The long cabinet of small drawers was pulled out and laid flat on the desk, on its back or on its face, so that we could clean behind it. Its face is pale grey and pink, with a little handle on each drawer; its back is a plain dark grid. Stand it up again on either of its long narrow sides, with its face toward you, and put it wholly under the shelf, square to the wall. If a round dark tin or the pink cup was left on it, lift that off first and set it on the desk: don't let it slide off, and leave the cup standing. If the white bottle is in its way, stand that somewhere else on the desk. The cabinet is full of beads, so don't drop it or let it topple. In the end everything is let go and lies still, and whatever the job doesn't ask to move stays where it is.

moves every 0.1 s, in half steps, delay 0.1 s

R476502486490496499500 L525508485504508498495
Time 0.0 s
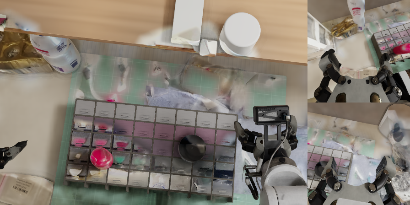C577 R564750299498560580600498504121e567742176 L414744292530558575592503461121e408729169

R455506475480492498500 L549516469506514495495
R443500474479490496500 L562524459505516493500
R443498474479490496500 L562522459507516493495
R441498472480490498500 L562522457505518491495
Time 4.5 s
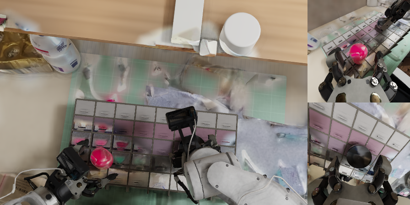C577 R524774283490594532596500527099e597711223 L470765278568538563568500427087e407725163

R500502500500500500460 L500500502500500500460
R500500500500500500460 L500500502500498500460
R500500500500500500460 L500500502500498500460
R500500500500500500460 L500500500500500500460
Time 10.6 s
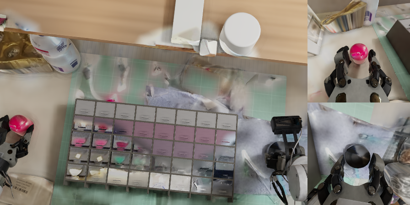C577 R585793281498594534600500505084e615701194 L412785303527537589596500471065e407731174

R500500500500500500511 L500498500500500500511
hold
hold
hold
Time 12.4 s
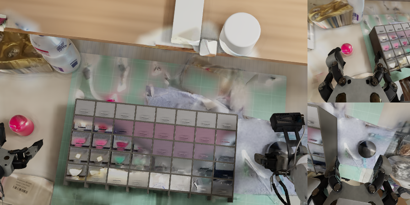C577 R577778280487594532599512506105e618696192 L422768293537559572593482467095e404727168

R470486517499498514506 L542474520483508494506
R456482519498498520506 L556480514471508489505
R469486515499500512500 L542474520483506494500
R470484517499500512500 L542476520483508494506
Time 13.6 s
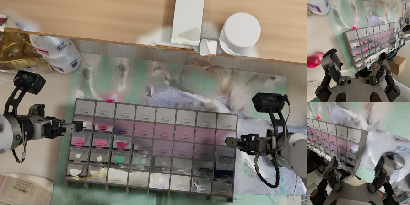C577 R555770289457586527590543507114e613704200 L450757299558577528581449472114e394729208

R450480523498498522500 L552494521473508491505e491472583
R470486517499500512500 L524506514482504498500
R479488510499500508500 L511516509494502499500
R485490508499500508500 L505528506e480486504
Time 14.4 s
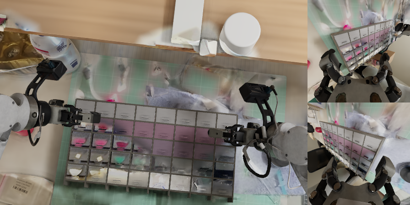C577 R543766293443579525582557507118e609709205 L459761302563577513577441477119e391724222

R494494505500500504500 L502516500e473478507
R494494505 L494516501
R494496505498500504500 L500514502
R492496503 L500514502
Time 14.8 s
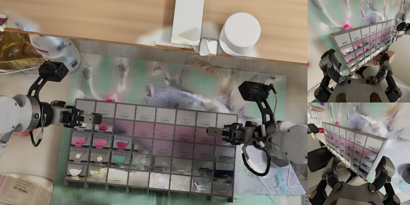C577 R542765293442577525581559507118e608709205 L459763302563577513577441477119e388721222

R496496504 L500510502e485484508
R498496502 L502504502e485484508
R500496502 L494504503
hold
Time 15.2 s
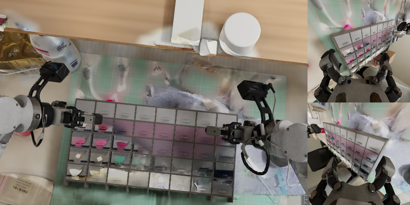C577 R542765294441577524580559507118e607710206 L459765302563576513577440477119e386720223

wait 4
R497528506 L505530506
R495554513 L507554511
R493564511 L513558507
R495550507 L511544507
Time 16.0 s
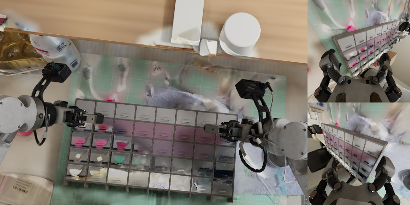C577 R541769296441577525580560507118e606711207 L459770304562577513577441477119e387721223

R496536504 L509532505
R498530504 L507526505
R492526501 L512520501
R486522499 L518514498
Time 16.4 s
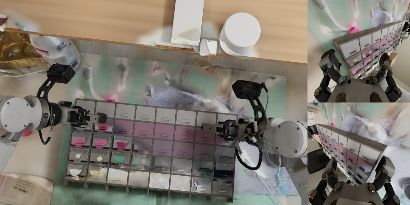C577 R540777297441577525580560507118e603714209 L460778305562577513577441477119e391722225

R488514497 L516508498
R488508497 L514502497
R483506496 L516500496
R483504496 L516498496
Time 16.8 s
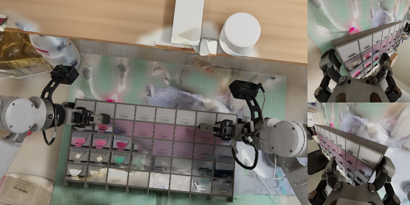C577 R539779298441577525580559506119e602715209 L462780305562577513578441477119e392723225

R481504492 L515498494
R479502492 L517498494
R475502491 L521498492
R473502491 L523496491
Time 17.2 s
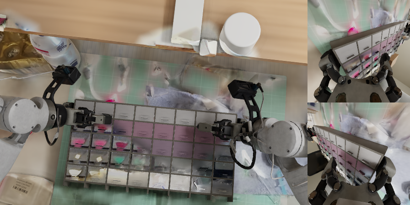C577 R539779298442578526581558505120e602716210 L463780305562578513578442478121e392723225

R473502491 L521496492
R475502491 L521496492
R475502491 L521496492
R475502491 L521496492
R475502491 L521496492
R475502491 L521496492
R475500491 L521496492
R475500491 L521496492
R475502491 L521496492
R475502491 L521496492
R475502491 L521496492
R475500491 L521496492
R475500491 L521496492
R477492488 L521486490
R477482488 L521476490
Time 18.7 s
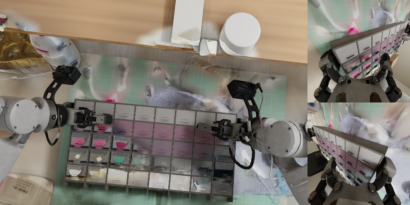C577 R538779298443578526581558505121e602715209 L463780305561578514579443478121e392723225

R479466488502496504500 L523462490501504494500
R479454492505496506500 L523450493503504494500
R480446498509496505500 L524442497507504493500
R480442504511496505500 L524438501511504493500
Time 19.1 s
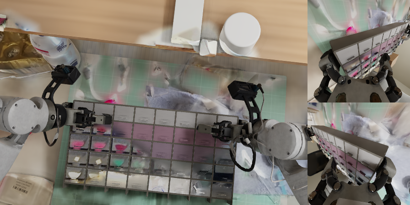C577 R538775297443578526582557506121e604714208 L463775304560578514579443478121e391723224

R483436510519496504500 L527434507517504492500
R485432514525496503500 L530430513523504491500
R488432517532496501500 L532430517531504491500
R488434519536496500500 L532432517537504490500
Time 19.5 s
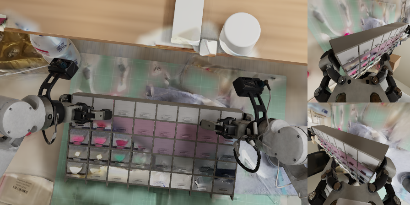C577 R540764300444575536582555513121e607711205 L465765308562575524578445470121e388722223

R486438518538496500500 L532436515539506490500
R486442516540496500500e509500469 L532440515537506492500
R485448512540494500500e507502467 L529446511537506492500
R485454508538494500500 L529450507537508490500
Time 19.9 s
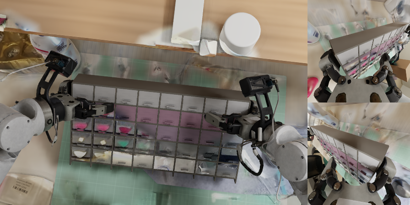C577 R542754305447564556584547526121e610709200 L467755313563565543577454456121e386722219

R484460500536494500500 L528458501535506490500
R483464494534494500500 L528460495533506492500
R480470486532494501500 L525466485533506492500
R478472480532494501500 L522468480533506492500
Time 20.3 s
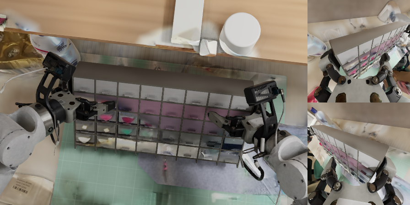C577 R543748307449552568586538535121e612708194 L468749316565552555575463446121e385722214

R477478470530494499500 L521474468529508493500
R476482464530494499500 L520478462529508493500
R473486453528494499500 L517482452529506491500e498504440
R470490443528494501500 L516488440527506491500e497500434
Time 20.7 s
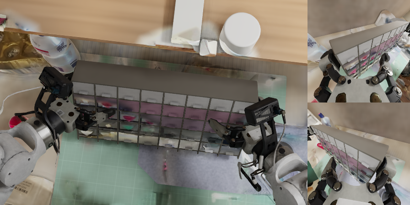C577 R543744304451535580587525543121e614705187 L468745313567535566574476437121e383722204

R469496435524492499500 L513492432523506491500
R471500431522492500500 L512494428521506494500
R471502431518492500500 L513496430518506496500
R471504435512494503500 L511498432512506495500
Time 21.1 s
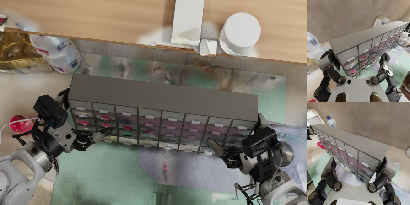C577 R542743294451521585587514547121e616700181 L467744303567521571574486434121e381720193

R473502455504494504500 L513498452506506495500
R473504459502494502500 L514500458504506498500
R475504456502494502500 L513500456504506498500
R475504458502492502500 L514500458502506498500
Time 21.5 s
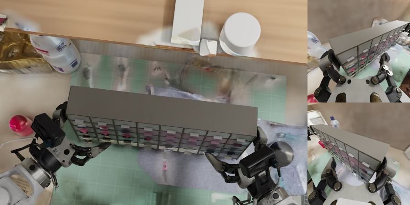C577 R542743288451516586587511547122e617697179 L466744297568516572573489433121e380718187

R476504462500492502500e499498488 L514500464500506498500
R476504466500494502500e499500488 L515500466500506498500
R477504468500494504500 L515500470500506498500e504498479
R477502472498494504500 L515500472500506498500e506500481
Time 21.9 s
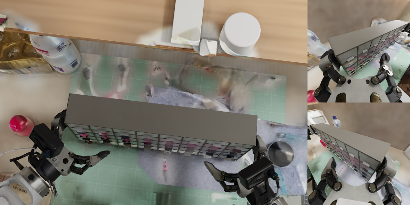C577 R541744283451515586587509548122e618696177 L466745292568515572573491433121e379716183

R477502476498494502500 L516498476500506496500
R477502476498494502500 L516498476500506496500
R477502474498494504500 L516498476500506498500
R477502474498494504500 L513500474498506498500
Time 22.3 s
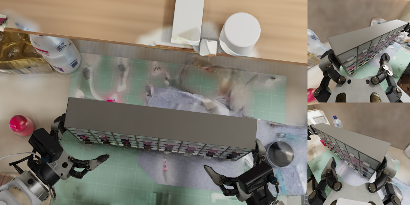C577 R541745281451514586587509548122e618695176 L466745290568514572573491432121e379715181

R478502478498494502500 L516498476498506498500
R480502480498494502500 L516498480498506498500
R480502482498494502500 L516498484
R478502484498494502500 L516498484
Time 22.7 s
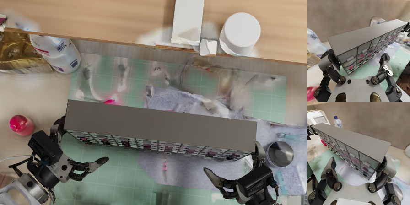C577 R541745280451514586587509548122e618694176 L465745289568514572573491432121e379715180

R478502484496494504500 L516498484
R478502484496494504500 L516498484
R478502484496494504500 L516498484
R478502484498494502500 L516498484
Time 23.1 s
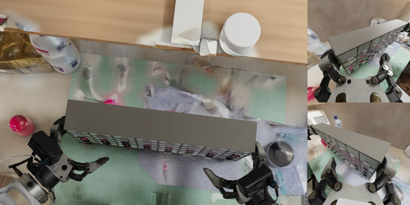C577 R541745280451514586587509548122e618694176 L465745288568514572573491432121e379715180

R478502484498494502500 L516498484
R478502484496494504500 L516498484
R478502484496494504500 L516498484
R478502484496494504500 L516498484
R478502484498494504500 L516498484
R478502484498494504500 L516498484
R499506474496496502500 L494504479500502498500
R520512464 L469510471500498498500
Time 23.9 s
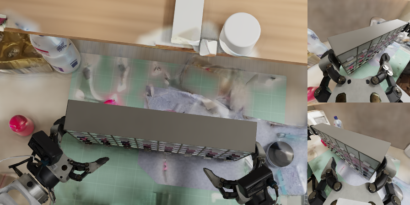C577 R540745279451513586587509548121e618694176 L465745288569514571573491432121e379714179

R517532450496504500500 L469530457498494500500
R506548443498510496500 L480544448498490502500
R489552437498510498500 L488550443496488502500
R487558457494514497473 L496560458492484505471
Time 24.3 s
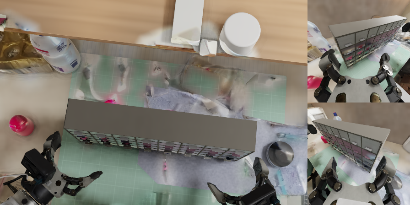C577 R543749271454514587589509546119e619690175 L461749281566513574575492434121e378710173

R489570475487518493472 L501568476491482509471
R489574491487518493460 L507572491489480511460
R488574499489516493467 L508574501489480511466
R492550503493512495478 L509546505494488505476
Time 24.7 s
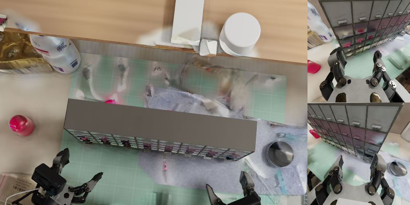C577 R541764266466523591594506533076e614702171 L460764276554523581584495446078e384713167

R492546505493512495463 L509546505494488505461e541528490
R493552507493512493469 L507550507495486507468e547530491
R490552505491512495480 L509552505492486505480
R494540505494510497470 L507542505495490507470
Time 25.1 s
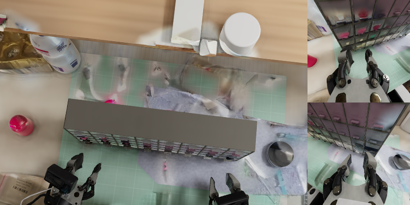C577 R540774267476529593597503524034e608711169 L462774277545528585589497454035e392719165

R494532503496508496473 L506532503496492504473
R494528503498506496485e477526490 L506526503496492502484
R494522503498504498500e479522490 L504522502496494502500
R498518500498504498500 L504516502498496502500
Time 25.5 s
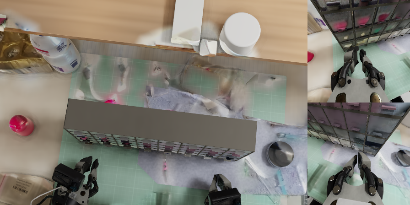C577 R540780268482532593598501518002e604717168 L463781277539532586591499459002e397722166

R498514498 L502514502
R498514498498502498500 L502512502498496500500
R496514498498504498500 L502512502
R496512500 L504512502498496502500
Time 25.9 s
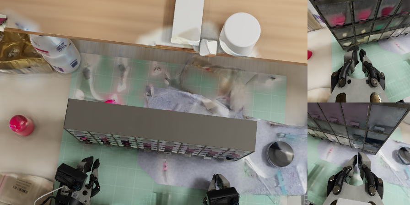C577 R540783269485534593599500516002e602720168 L463783278537533587592500461002e399723166

R496508500 L502508502
R498506500498500500496 L504504500500498500496
R496504500 L502504500
R496502498
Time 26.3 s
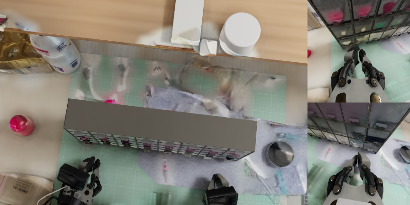C577 R540785269486534593599500515000e600721168 L463785278535534587593501463000e400724166

hold
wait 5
R503510528 L503510530
R508518557 L508518557
R511512551 L507512550
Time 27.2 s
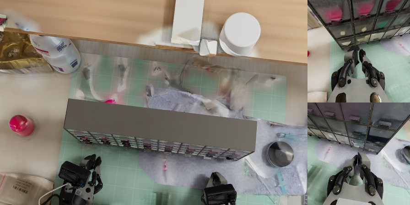C577 R539787272486535592599501515000e599722169 L464787281535534587593501463000e401726168

R510500539 L504504536
R505500532 L503502530
R507498548 L505500546
R511496561 L506498558
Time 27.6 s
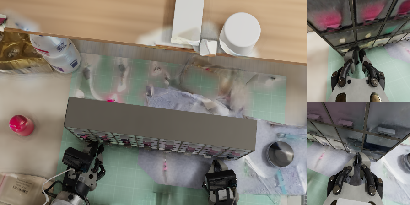C577 R540788279486535592599501515000e598725173 L465788289535534587593501463000e404730174

R513494569 L507496568
R514494571 L507496568
R512494575 L508496572
R514494579e476522535 L508496576
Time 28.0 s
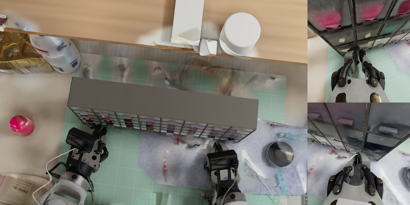C577 R542788292485535592599501515000e595728179 L467788301535534587593501463000e407734183

R513494563e479518526 L505496564
R515494563 L505496562
R511496569 L507500568
R513494567 L507496564
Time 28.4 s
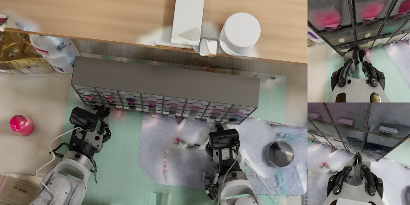C577 R543788304485535592599501515000e591731186 L468788314535534587593501463000e411737193

R513494567 L507496566
R514496573 L507498570
R513494565 L505496564
R513494565 L505496566
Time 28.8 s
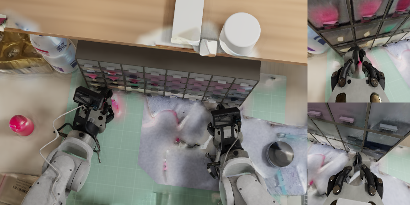C577 R545788317486535593599501515000e587733195 L470788327535534587593501463000e415738204

R512496571 L507500570
R511494565 L507494564
R513494565 L507494564
R511498565 L507498566
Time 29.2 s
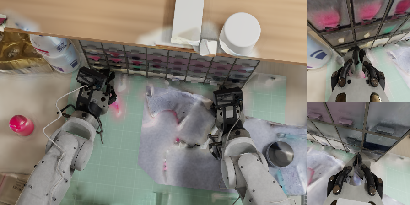C577 R546788330486535593599501515000e583733204 L471788339535534587593501463000e420737216

R511496563e465498548 L507496564
R508494537 L502494536
R509496531 L501496528
R507498531 L503500530
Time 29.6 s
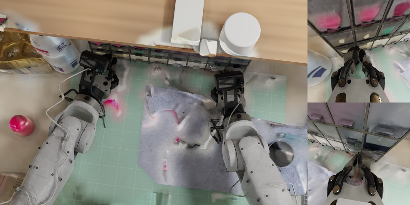C577 R548788339486535593599501515000e578733211 L473788348535534587593501463000e424734225

R508494535 L504498534
R505494530 L503496528
R505494524 L502498522
R504494518 L502498518
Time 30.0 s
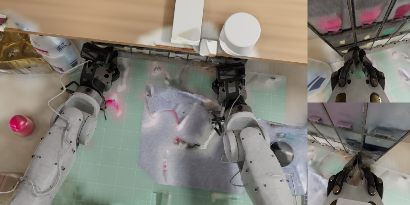C577 R549788344486535593599501515000e575732216 L473788354535534587593501463000e427732231

R504496516 L501498514
R504496516 L501498514
R501496514 L501498514
R501496512 L501498512
